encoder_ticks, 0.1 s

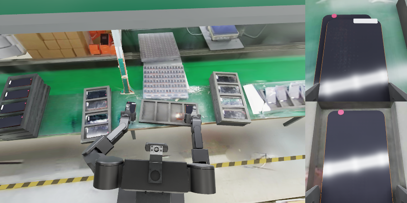R joints -15 16 4 -86 -16 -5 60, 514 -285 29, 65 -1 -76, -2 -100 -1, 82. L joints 24 -30 -45 91 39 35 -40, 511 218 29, 73 -3 -68, -4 -100 0, 74. Camera -91 17 1198, 53 1 -85, 6 -100 2
1878,2230,2097,1071,1862,1992,2726,82,2320,1704,1535,3078,2497,2447,1590,74

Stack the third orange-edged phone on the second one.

1878,2230,2097,1071,1862,1992,2726,83,2320,1699,1534,3078,2495,2448,1590,33
